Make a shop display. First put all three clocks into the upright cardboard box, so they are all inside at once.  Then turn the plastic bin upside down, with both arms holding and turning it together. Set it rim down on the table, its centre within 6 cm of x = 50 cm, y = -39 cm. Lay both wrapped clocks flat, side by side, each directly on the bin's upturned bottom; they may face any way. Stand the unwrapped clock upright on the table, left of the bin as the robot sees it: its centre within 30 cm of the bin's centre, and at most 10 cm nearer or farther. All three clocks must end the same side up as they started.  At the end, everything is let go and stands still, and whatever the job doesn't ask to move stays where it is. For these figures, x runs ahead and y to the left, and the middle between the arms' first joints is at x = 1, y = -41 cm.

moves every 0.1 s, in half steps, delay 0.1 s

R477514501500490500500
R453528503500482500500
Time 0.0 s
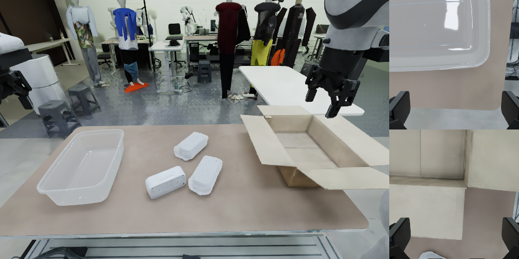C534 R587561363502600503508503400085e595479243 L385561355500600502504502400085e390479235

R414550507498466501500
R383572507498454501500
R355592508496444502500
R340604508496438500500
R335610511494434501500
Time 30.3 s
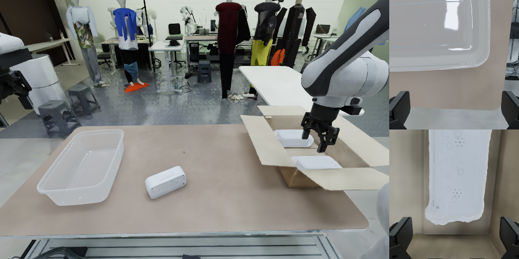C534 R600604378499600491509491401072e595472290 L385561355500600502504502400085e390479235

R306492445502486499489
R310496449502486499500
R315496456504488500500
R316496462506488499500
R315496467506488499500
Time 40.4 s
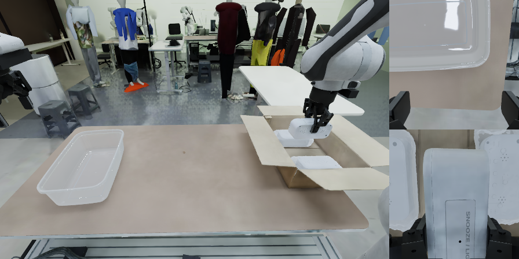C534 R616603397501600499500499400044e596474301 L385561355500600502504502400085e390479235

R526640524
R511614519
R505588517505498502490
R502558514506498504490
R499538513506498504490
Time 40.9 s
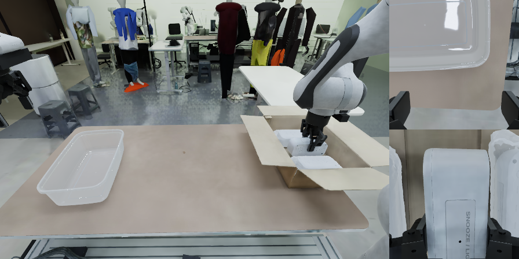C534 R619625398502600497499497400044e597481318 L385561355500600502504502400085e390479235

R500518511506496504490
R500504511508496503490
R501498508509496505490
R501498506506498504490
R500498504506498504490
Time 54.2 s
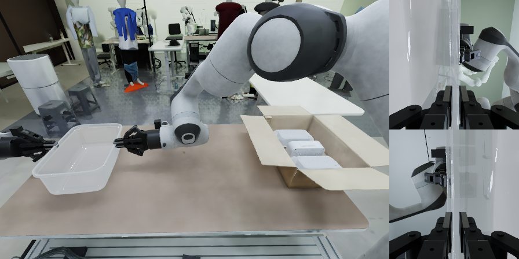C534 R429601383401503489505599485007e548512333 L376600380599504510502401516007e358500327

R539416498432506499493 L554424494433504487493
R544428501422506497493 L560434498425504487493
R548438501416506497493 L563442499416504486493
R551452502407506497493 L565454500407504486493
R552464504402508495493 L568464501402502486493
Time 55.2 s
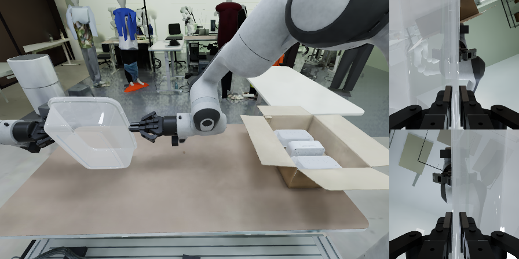C534 R446590389400499494506524403007e561501334 L392591387600501506494476597007e368495326

R556488504384504494493 L571478508383504492493
R554488503384504494493 L570478511384504494493
R553490501386504493493 L567480513384504494493
R549496498388504494493 L565488513389502496493
R547502497392506492493 L562496512392500497493
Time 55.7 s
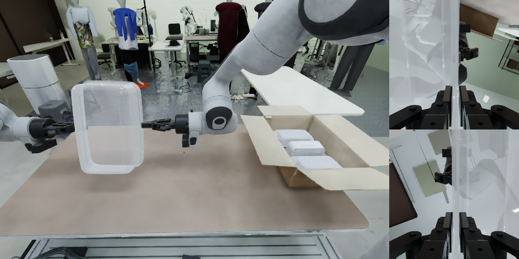C534 R456590394400499497503452412007e567500336 L402591390600501503497548588007e373495328

R544514496396508491493 L558510512395498500493
R541524495399508489493 L556520513399496503493
R536534493407510486493 L551534513405496508493
R533542495413510481493 L547544512412494512493
R526552495422510477493 L542556510421494515493
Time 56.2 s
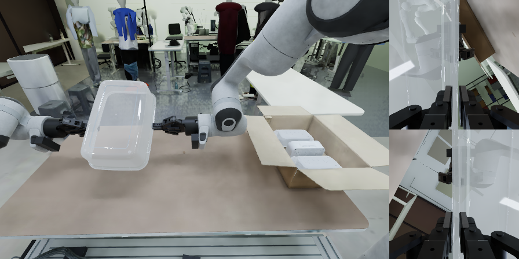C534 R464596396400503501497409458007e571500337 L411595393600505503494590542007e377495329

R520558496431508476493 L535564511429494518493
R512564493441506475493 L528572510442496521493
R506568493449504474493 L523578508449498524493
R499572494465504474493 L517580508463498525493
R494576496475502472493 L510578509474500526493
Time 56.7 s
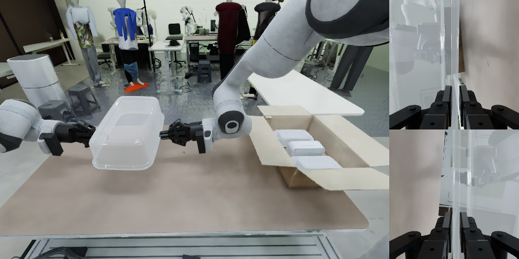C534 R469607396401517500483402494007e571501339 L415607394599517502483598506007e381497332

R488578497485502471493 L506578508485500526493
R483578496493500473493 L502578510492502527493
R481574497497500473492 L501576508496502526492
R481568497500500476492 L503576507499504527492
R481562497501500478492 L504570509500504524492e535522520
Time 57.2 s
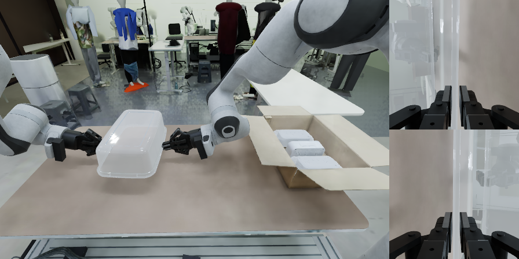C534 R470621396405531499469405501008e568505341 L415620394595530502470595499008e384500334

R481556497502500480492 L506566508501504522492e535522520
R482546499502498484492 L506558508501504517492
R482536499503498486492 L506554508502504514492
R480524500502498490492 L506544508503502512492
R480516498503500492492 L504536509504502509492
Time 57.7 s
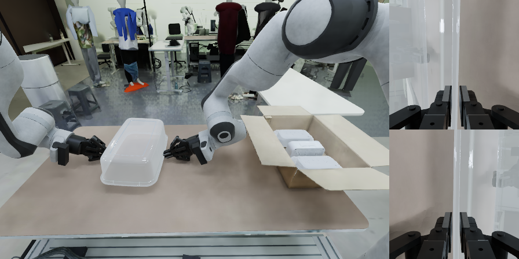C534 R470631396408539499461408501008e565509342 L416628394593538500462592498008e387503337

R480506498502500495492 L504524509503502507492
R480500498 L504518509504502505492
R480496498 L504514509504502505492
R480496498 L504514509504502505492
R480496498 L504514509504502505492
R480496498 L504514509504502505492
R480496498 L504514509504502505492
R480496498 L504514509504502505492
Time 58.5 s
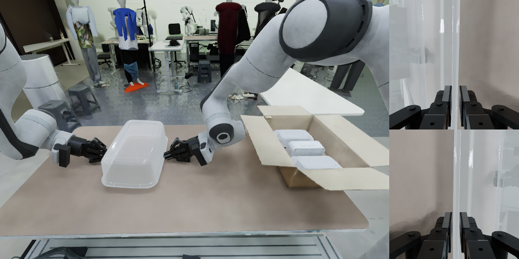C534 R470632396408540499460408502008e565510343 L415630394592539500461592498008e387504337

R480496498 L504512509
R480496498 L505508507
R480496498 L507506506
R480496498 L506504504
R480496498 L506502504
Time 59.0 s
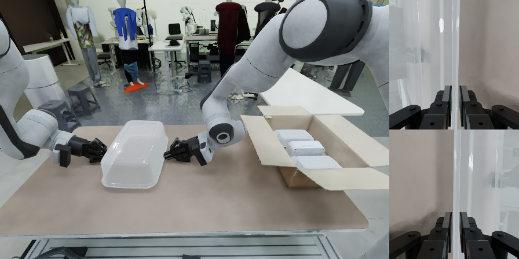C534 R470632396408540499460408502008e565510343 L415632395592540500460592499008e388504338

R479496496 L506502504
R480496498 L506502504
R480496498 L506502504
R479496496 L506500504
R479496496 L506500504
R480496498 L506500504
R479496496 L506500504
R480496498 L506500504
R480496498504498498520 L506500504501500502520
R479496496504498498520 L506500504501500502520
R479496496504498498519 L507500501501500502520
R480496494503498497511 L511494500501502497512
R480498494 L508492499
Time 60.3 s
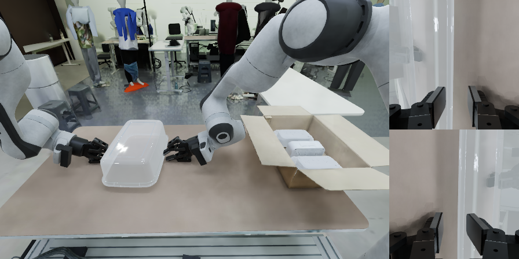C534 R470632396408540499460408501028e565510343 L416633395591542501458591499028e389505338

R484498494 L501492497
R488496497 L495494498
R488496497 L494492496
R488496497 L494492496
R488496497 L494492496
R488496497 L494492496
R488496497 L494492496
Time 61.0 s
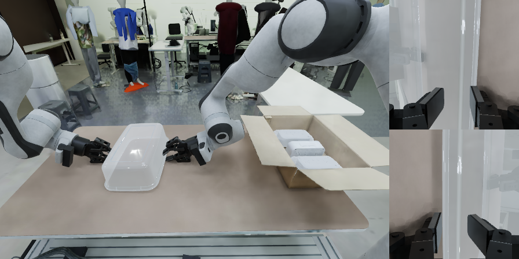C534 R469632396409540499460409500028e564510343 L417632395591542500458591500028e389505338

R514484496 L481488495510504498500
R541472495 L468482496521510498500
R575440496505492496500 L456476495530514498500
R605410496511486491500 L447472493534518498500
R613364494520470480500 L454474489523514499500
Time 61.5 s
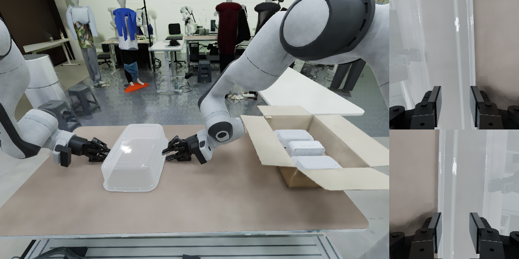C534 R472629397410543496457410496028e566506340 L413632396591541502459590513028e388505338

R611332489529458472500 L464478487513510499500
R614322481535448465500 L479482487506508499472
R620326474536444463500 L487484486502508499472
R652366469535444461533 L507484486500506500474
R683404469533446461533 L522486486498506501483
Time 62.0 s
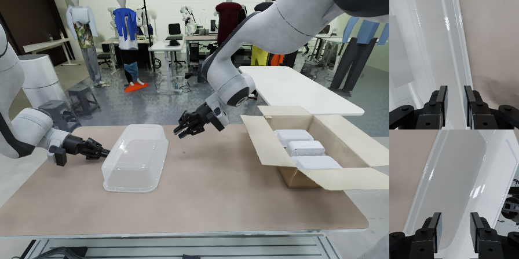C534 R491598399428566481447428455036e575488325 L410630397591541503460589520004e387505338

R709450468528452464529 L553486486498506501492
R722482469523456468521 L579486485
R726498469521458473513 L600488489
R725502470520456476500 L612488491
R720500470521456478500 L615490489
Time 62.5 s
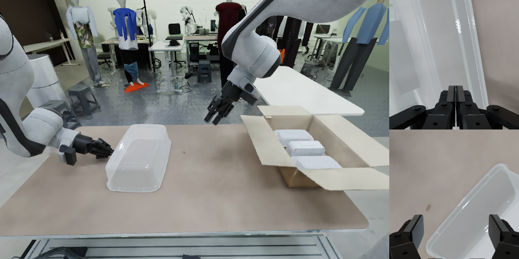C534 R524594401449583478448449431061e582480315 L424630397592539499462590522001e391504338

R715496468523456477500 L616488487497496503499
R711492465523454477500 L612488486495496504499
R709490464523454477500 L608488488495494504499
R708490462521454478500 L600488489496494506499
R708492462521454478500 L594486490496494506499
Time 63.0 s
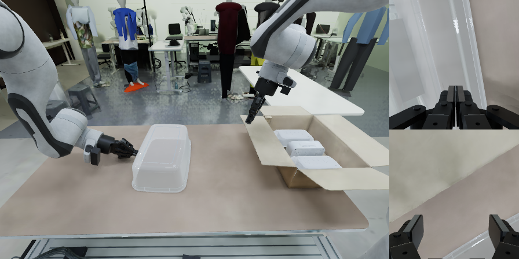C534 R562593402471594482462472412061e589477309 L448631396592539499463590523001e400503336

R707494465523454477500 L574486490496496506499
R705498465523454477500 L555486491496496506499
R702508467525456478500 L506474493497494503499
R697516467524456479500 L463462496497494503499
R671556463521460482500 L419442498497494503499
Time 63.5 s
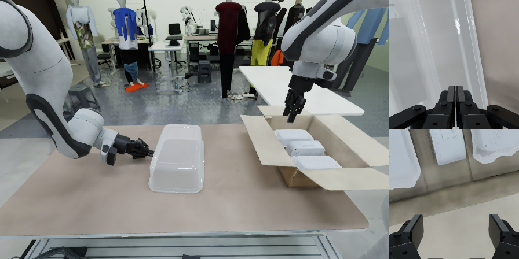C534 R600592404492599493484492402061e594475304 L459630396592539499462590523001e404502334

R645592461515466485500 L388426494497494503499
R594618459509476490500 L361410486
R556634463502484495500 L347402479
R530620468497490499500 L338402474494500501540
R518600470496494500500 L335406471494502501540
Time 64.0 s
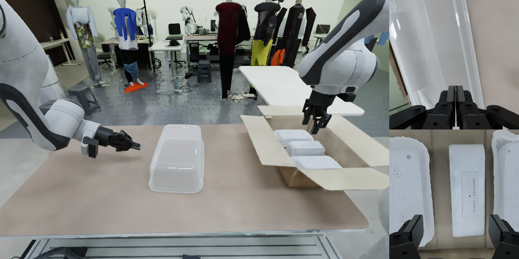C534 R617607402501600502498502400061e596476307 L437619399591541502460589523004e396496330

R515564474496496502500 L335412471494502501540e424452450
R511536476 L337416471494502501540e428460455
R509518474 L344420472494500501540
R509510474498498505500 L350424476494502501540
R509510474498500505500 L372434481494502501540
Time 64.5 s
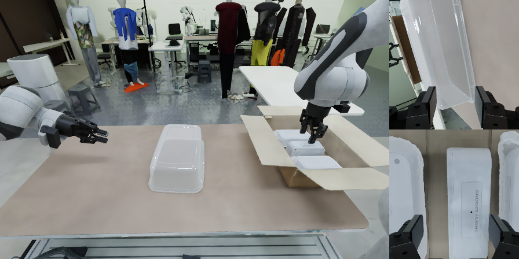C534 R618614402503600501499501400061e596478313 L407606397592540503460589523046e384490325

R508510473498500505500 L391444484494504501539
R508510473496500506500 L419458485492504501531
R508510473496500506500 L441468484492504501522
R508510473496500506500 L462480484493504503514
R508510473496500506500 L478486484493504503506
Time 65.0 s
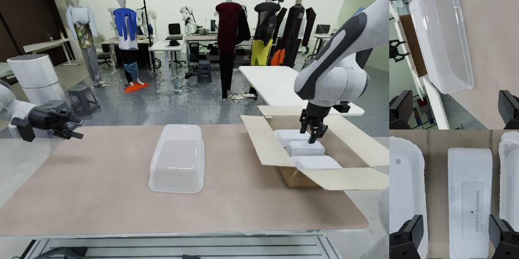C534 R618614402502600501499501400061e596478313 L392599397592540503460589523084e379489323

R508510473496500506500 L486490482492504501500
R508510473 L488492481492504501500
R508508477 L488492481492504501500
R504504483 L488492481493504503500
R499498492 L488492481493504503500
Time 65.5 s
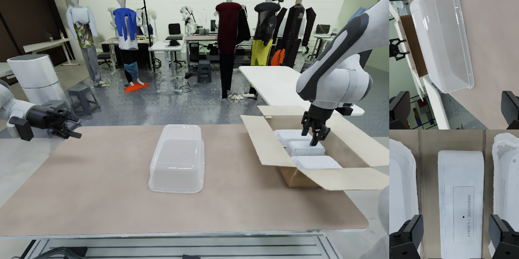C534 R619616399500600500499500400061e597478313 L392599397592540503461589523084e378489323

R497496497 L488492483493504503500
R497496497 L488492483493504503500
R497496497 L488492483493504503500
R497496497 L488492483492504501500
R497496497 L488492483492502501500
R497496499 L487492486
R497496499 L488492488
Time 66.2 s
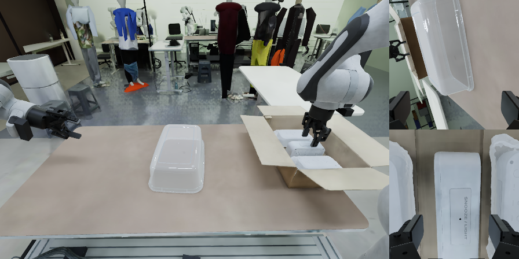C534 R619616399500600500499500400061e597478313 L392598396592540502460589522084e378489323

R497496499 L488492488
R497494499 L488492488
R497496499 L491492489
R497496499 L492492492
R497494499 L498494496
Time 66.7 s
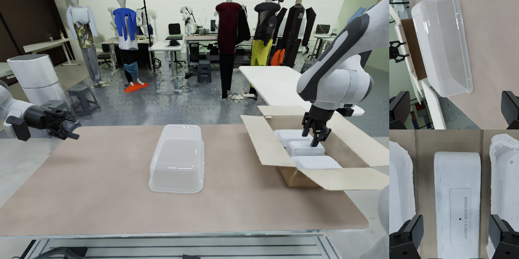C534 R619616399500600500499500400061e597478313 L390598395591540501460590520084e378489322

R497494499 L501496497
R497496499 L504496498
R497496499 L504496498
R497496499 L504496498
R497496499 L504496498
R497496499 L504496498
R497496499 L504498498
R497496499 L504498498
R497496499
R497496497
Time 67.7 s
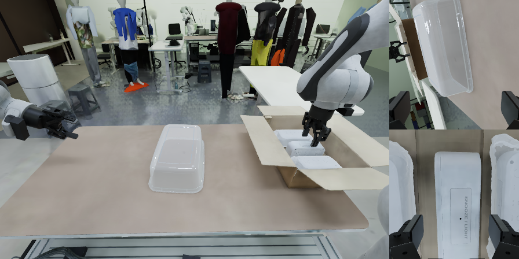C534 R619616399500600500499500400061e597478312 L390597395591540501460590520084e378489322

R497498497 L504502498
L504502498
L504502498
L504502498
L504502498
L504502498
L504502498
L503502497
hold
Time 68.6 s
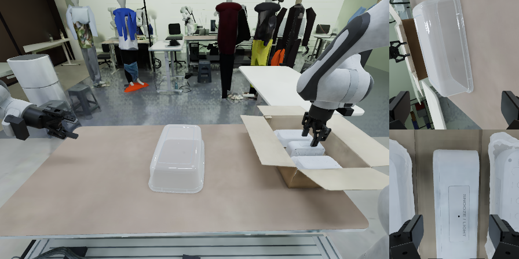C534 R619616398500600499499499400061e597478313 L390598395591540500460590520084e378489322

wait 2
R500520500
R499542498
R500554500
R502564506
R507564510
R508560514
R509548516
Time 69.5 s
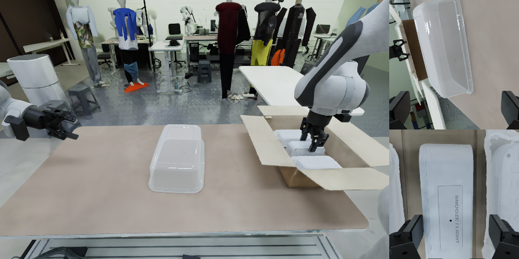C534 R618623396499600498499498400061e597480316 L390598395592540500460590520084e378489322

R509540516
R510528518
R510522518
R510518518
R512516517
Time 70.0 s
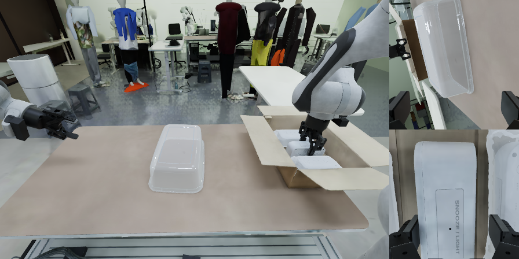C534 R617625396499600498499498400061e597481319 L390597395592540500460590520084e378489322

R512516517
R512516517
R512516517
R512516517
R509516516
R506514513
R503510507
R502506506
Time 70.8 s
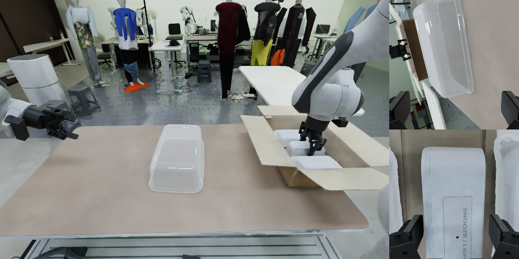C534 R619627398500600500499500400061e597482320 L390598395592540500460590520084e378489322

R502502504
hold
hold
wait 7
R500500500500500500460
R500500500500500500460
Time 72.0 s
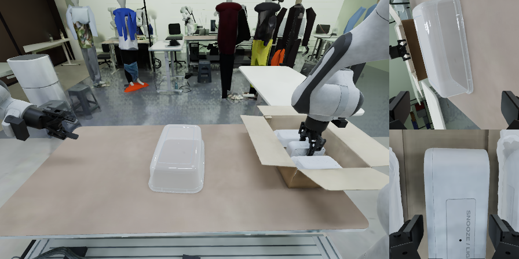C534 R619628398500600500499500400058e597482321 L390598395591541500460590520084e378489322

R500500500500500500460
R500500500500500500460
R499500498500500500460
R499500498500500500460
R499500498500500500460
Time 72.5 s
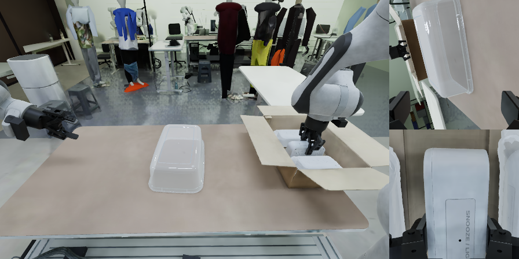C534 R619627399500600500499500400044e597482320 L390598395591541500460590520084e378489322

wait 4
R499474498
R499446498
R490402498
R482362495
R453330488
R427314482
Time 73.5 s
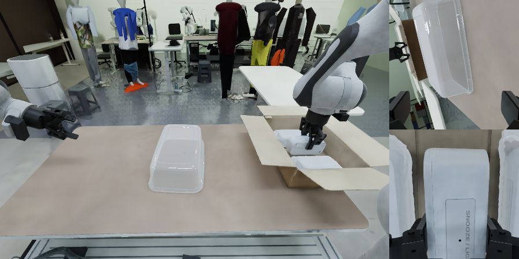C534 R617616401499600501501501400044e596479313 L390598395591541500460590520084e378489322

R386334473
R357362466
R335406462
R327442458496504495490
R326468456496504495490
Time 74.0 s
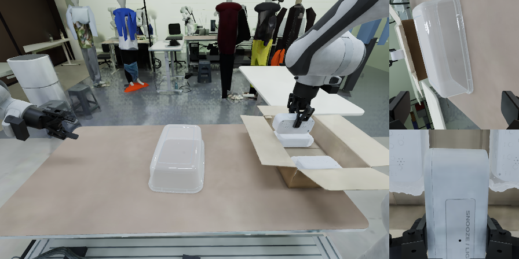C534 R590593400497600502502502400044e593473296 L390598395591541500460590520084e378489322

R329480459495504493490
R333482461497504493490
R334480465498506494490
R334478470498506494490
R333478477498506494490
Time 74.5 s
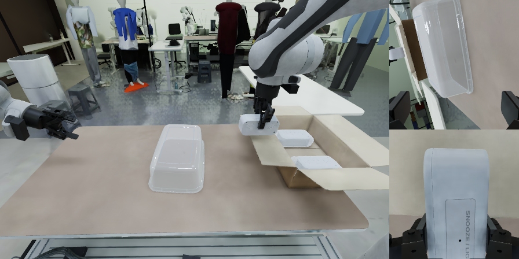C534 R555591394498600501503501400044e587472294 L390598395591541500460590520084e378489322

R332480484498506494490
R329484487496506495490
R328486492495508493490
R327488494495508493490
R326488497497506493490
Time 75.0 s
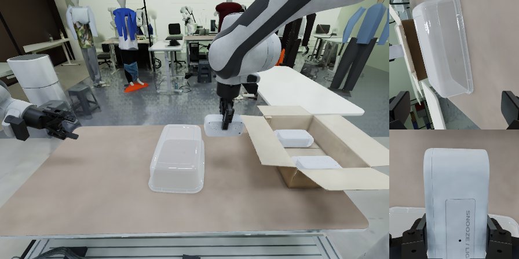C534 R521589389496600501503501400044e580474299 L390598395591541500460590520084e378489322

R327490499499506492490
R326490501499506492490
R326490501498506490490
R325488504500506489490
R323488505500506489490
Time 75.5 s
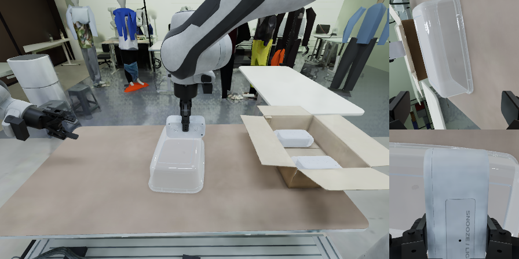C534 R486587386496600499504500400044e569481309 L390598395591541500460590520084e378489322

R322492507500508491490
R320496508500508491490
R326518510502508490490
R329536513502508490490
R350574515502508490490
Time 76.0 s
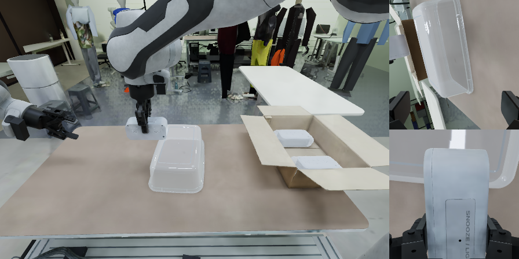C534 R453588382496600498504498400044e553495319 L390598395591541500460590520084e378489322

R368604518503508492490
R406632524505508491490
R435646526507508491490
R464638529508506492490
R478624529508506494490
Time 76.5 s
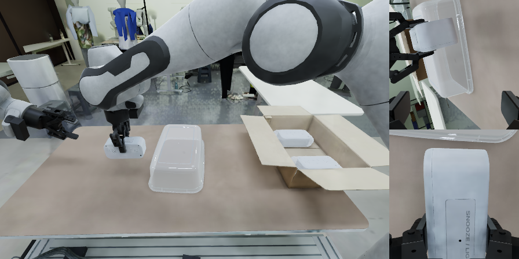C534 R436613381498600495503495400044e538515325 L390598395591541500460590520084e378489322

R486592528511506495490
R491568526511506495490
R490540522512506497490
R491522519512506497490
R493504518512504497490
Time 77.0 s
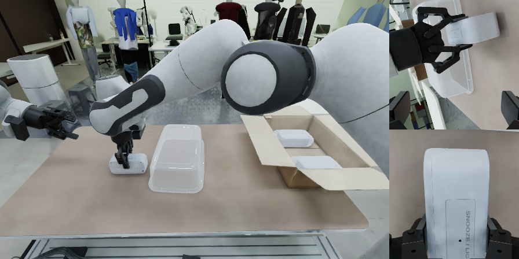C534 R435629382498600495502495400044e533525328 L390598395591541500460590520084e378489322

R496502517511504495490
R496502517511504495490
R498502516511504495490
R498502516511504495490
R498502516511504495490
R498502516511504495490
R498502516511504495490
R498502516511504495490
R498500512509504496490
R499500507506504498490
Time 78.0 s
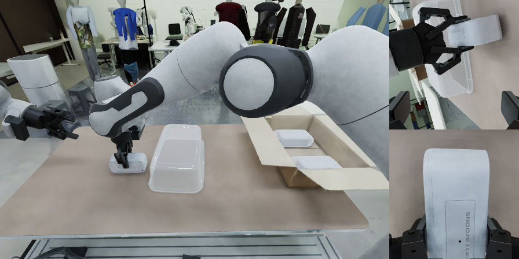C534 R434629384499600499501499400044e533526328 L390598395591541500460590520084e378489322

R500500504
R502500506
R502500506
R503500503
R503500503
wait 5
R503500501501500497517
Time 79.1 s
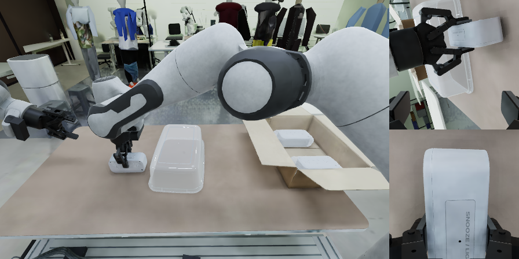C534 R434629384499600500500500400044e532527327 L390598395591540500460590520084e378489322

R503500501501500497517
R502500499499500498517
R501498497499500498511
R499496498
R499494498
